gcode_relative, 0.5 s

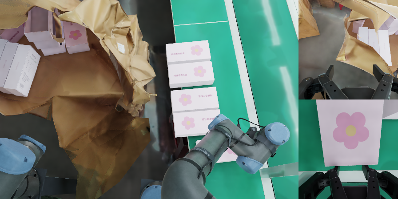R 262 -693 43, 0 0 -100, 99 17 0, 53. L 372 540 426, 48 3 -87, 3 -100 -2, 87. Camera 55 -333 1228, 31 9 -95, 10 -99 -6

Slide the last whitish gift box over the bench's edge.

T1 G91 G1 X-5.0 Y24.9 Z0.0
